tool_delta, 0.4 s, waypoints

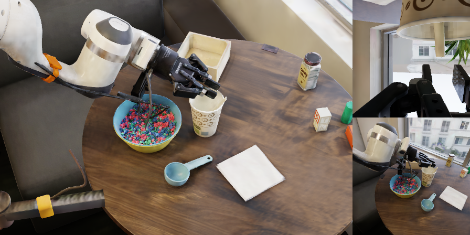R 91 912 903, 88 38 -29, 32 -2 95, 28. Camera 1066, 0 75 67, 100 0 0

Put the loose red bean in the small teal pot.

R466496452502500498499
